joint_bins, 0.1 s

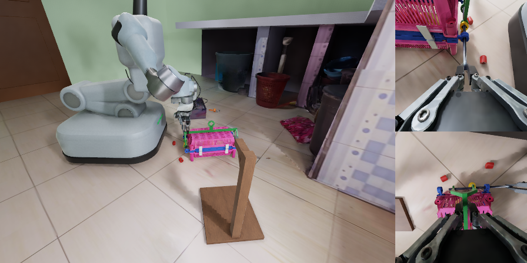R joints -14 47 -67 117 -50 17 -75, 239 -109 166, 1 0 -100, -16 99 0, 11. L joints 76 -48 8 -98 3 11 40, 195 48 80, 5 -68 -74, -98 -16 9, 8. Camera 328 -1060 712, -2 87 -49, 100 3 0

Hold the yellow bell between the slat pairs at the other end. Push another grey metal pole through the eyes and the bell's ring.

128 128 128 128 128 128 128 0 128 127 129 128 128 128 128 0
